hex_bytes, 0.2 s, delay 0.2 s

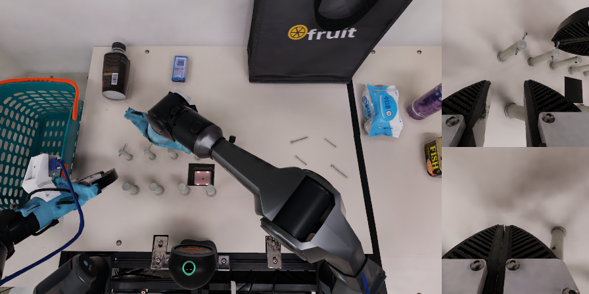R -171 636 214, -34 93 15, 84 37 -41, 0. L -279 616 115, 40 71 57, 86 -51 3, 32. Camera 691, -1 96 29, 100 1 0

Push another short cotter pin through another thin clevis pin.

805805806800800800FFF800800800800800800A74
